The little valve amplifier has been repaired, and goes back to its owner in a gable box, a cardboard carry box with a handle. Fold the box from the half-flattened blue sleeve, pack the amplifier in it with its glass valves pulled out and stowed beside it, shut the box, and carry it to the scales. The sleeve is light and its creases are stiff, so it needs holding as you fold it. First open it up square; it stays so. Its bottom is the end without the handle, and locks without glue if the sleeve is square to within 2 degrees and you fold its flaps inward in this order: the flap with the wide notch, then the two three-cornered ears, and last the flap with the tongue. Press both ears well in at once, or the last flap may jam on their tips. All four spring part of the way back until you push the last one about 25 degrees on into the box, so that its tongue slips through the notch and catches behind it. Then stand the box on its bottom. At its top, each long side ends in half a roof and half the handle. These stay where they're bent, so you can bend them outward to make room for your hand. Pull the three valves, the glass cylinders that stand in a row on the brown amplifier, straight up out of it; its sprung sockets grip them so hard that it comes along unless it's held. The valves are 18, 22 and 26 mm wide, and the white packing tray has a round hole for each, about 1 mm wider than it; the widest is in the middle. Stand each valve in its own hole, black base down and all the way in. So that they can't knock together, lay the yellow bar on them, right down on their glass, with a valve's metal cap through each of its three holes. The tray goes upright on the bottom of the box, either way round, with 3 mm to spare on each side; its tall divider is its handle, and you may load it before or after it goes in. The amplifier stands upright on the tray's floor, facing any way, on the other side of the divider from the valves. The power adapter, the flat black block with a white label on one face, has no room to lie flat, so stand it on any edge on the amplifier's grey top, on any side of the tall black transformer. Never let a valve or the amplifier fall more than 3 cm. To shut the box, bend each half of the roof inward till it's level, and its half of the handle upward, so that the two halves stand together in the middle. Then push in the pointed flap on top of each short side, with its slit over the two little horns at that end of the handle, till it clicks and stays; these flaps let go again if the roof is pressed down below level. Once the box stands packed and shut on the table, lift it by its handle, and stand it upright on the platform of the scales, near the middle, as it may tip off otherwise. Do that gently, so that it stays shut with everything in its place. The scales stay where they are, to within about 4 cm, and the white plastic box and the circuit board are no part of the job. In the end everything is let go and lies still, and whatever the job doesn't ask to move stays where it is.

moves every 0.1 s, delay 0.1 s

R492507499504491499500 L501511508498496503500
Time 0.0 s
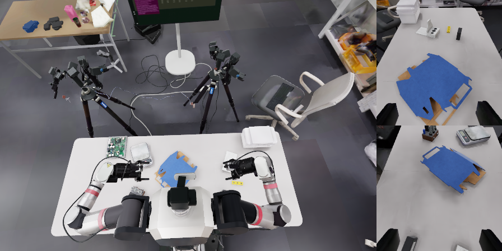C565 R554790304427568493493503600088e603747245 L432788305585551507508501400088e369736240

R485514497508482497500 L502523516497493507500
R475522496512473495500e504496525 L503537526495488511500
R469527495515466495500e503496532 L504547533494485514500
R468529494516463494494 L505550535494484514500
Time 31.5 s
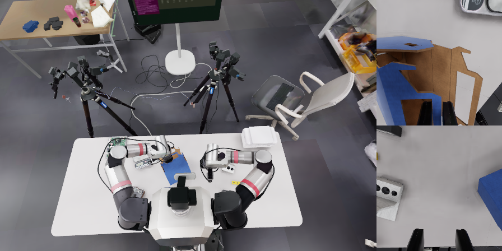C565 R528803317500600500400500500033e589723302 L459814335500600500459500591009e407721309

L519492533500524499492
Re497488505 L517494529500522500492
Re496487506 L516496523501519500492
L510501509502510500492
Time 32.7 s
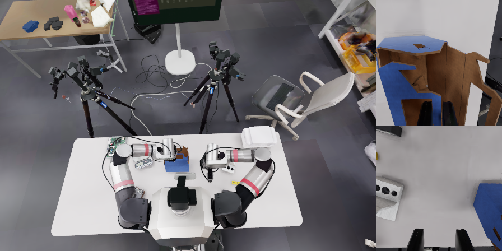C565 R528803317500600500400500500033e587718304 L468813339501598519500481598009e412721311

L499505479504501500492
L499505480503501500492
Re497493503 L498505481503500501492
Re497493503 L499504486502500501514
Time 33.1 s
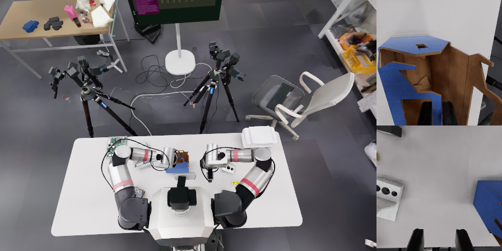C565 R528803317500600500400500500033e587718304 L468814331501597525500475597009e410723310

L499504490
L499503493499500500508
L499503493
L500495494
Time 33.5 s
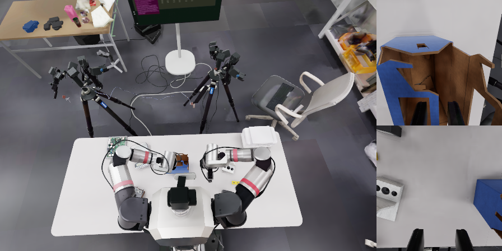C565 R528803317500600500400500500033e587716304 L468816327500597526500474597020e409724310

L500487494
L500483496
L500483496
R489502504 L496489495495500500518
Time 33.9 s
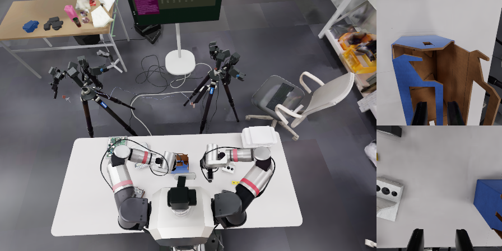C565 R528803317500600500400500500033e586716305 L467811325500597526500474597020e408722310

R478503508 L492495494491500500518
R462505513 L490496496489499500531
R451507517 L490496495488499500522
R447507518 L491496496488499501530
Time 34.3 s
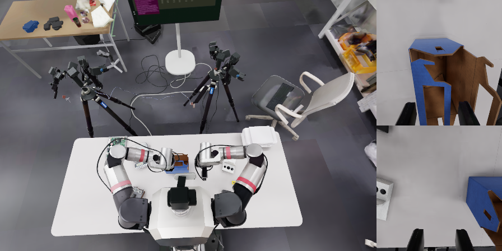C565 R517805320500600500400500501033e577720311 L464809322501599512500488599051e405719309

R448507518e448509521 L491496496489500501520
R459505515e458503514 L495497499494500500511
R471504511 L498499501
R486503505
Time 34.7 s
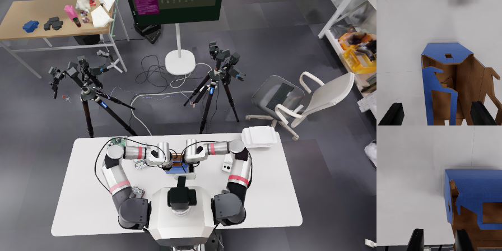C565 R498808326500600500400500500033e559723317 L461807320500600500500500600075e403717308

R495501501
hold
hold
hold
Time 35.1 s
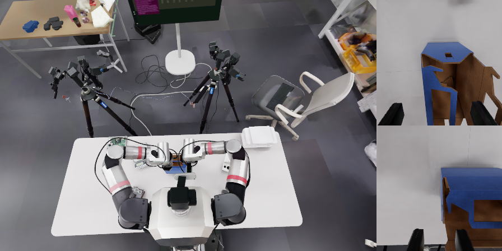C565 R496809327500600500400500500033e556725318 L462807320500600500500500600075e404718308

R498509498 L498511500
R498517498 L496522500500499500500
R499522496 L497527499
R499522497 L499526499
R499519498 L500515499
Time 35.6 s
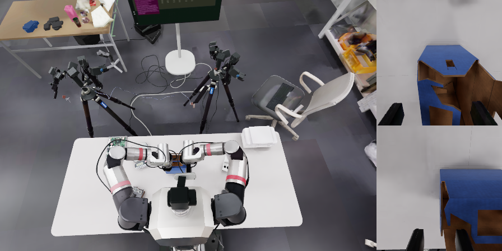C565 R495815326500600500400500500033e554728317 L461815321501600500499500600075e404721308

R500515499 L500505499
R500508499500499500468
R500503499500499499468
R500501499500500500482
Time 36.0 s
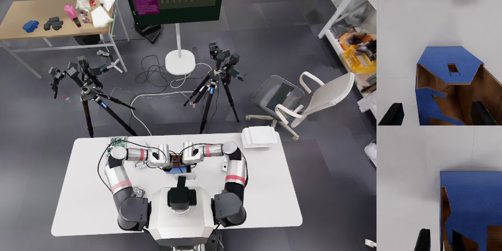C565 R495819326500600500400500500010e553730317 L461818321500600500499500600075e405723308

hold
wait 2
L500498492
L499496485
L498492479
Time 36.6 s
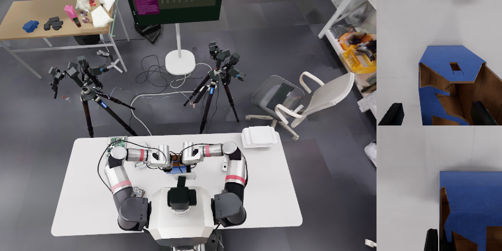C565 R495819326500600500400500500002e553731317 L461817319501600500499500600075e404723308

L498490476
L499489473500500500494
L499489472500500500494
L499492470500501500490
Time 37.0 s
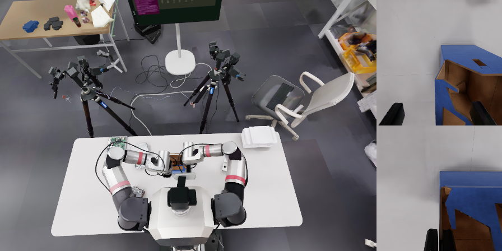C565 R495819326500600500400500500002e553731317 L461814309501600500499500600072e402722307

L498495467500501500493
L498502466499500500493
L498509468
L499518473
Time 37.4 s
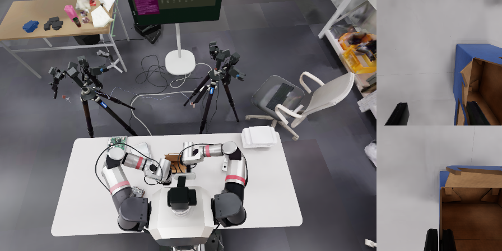C565 R495819326500600500400500500002e553731317 L461813297501600501499499600062e402724306

L499523477
L498526486
L498526494
L499523498
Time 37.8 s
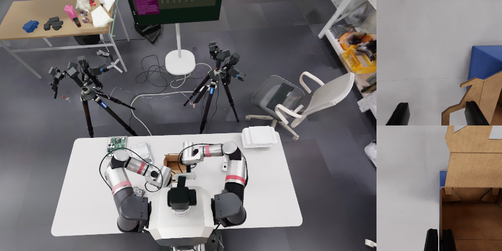C565 R495819326500600500400500500002e553731317 L461822289501600500499500600061e403732305

L500521500e499519492
R500501500500500500529e497496501 L499512501e497514493
R500501500500500500529e497496501 L500503500
R500499501500500499520
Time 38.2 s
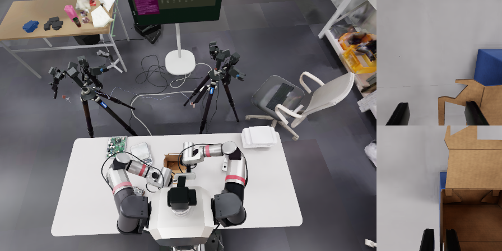C565 R495820326500600500400500500019e553730317 L461829289501600500499500600061e403738302

hold
hold
hold
hold
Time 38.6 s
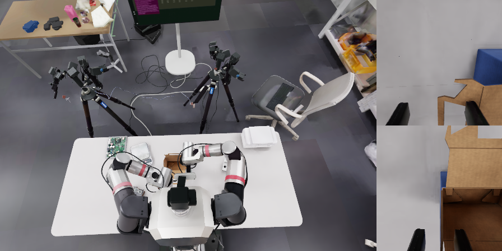C565 R495820326501600500400501500030e553729317 L461829289501600500499500600061e403737302

R503488500500499500500 L498488500
R505476500500498500500 L497475501
R519480502500492500500 L487478506502496497500
R531488502500486500500 L476486510504493495500
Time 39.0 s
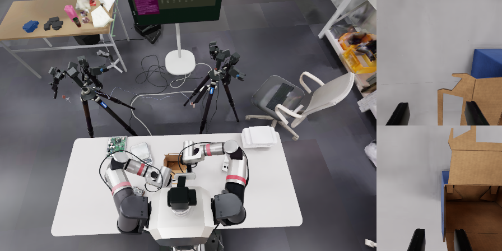C565 R497814326500600500400500496030e556726317 L460823290501600501498499600061e399734301

R549499501500481500500 L457500513505488492500
R560507500500476500500 L446510516505485490500
R566511499500475499500 L437515514505482490500
R565510499500475500500e547496473 L437515514507481489500e455480442
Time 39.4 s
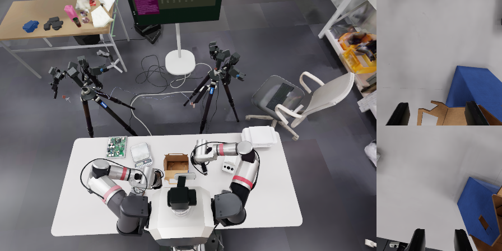C565 R517814328500600500407500464030e572721313 L442823296514598511479492598061e381725287

R566510499499475500500e544496470 L435512498508476487495e461481434
R565509499499475500500 L436509485509471484495
R564509500500475499500 L441506466508470484500
R566510499500476499500 L442502455509467482500e495508356
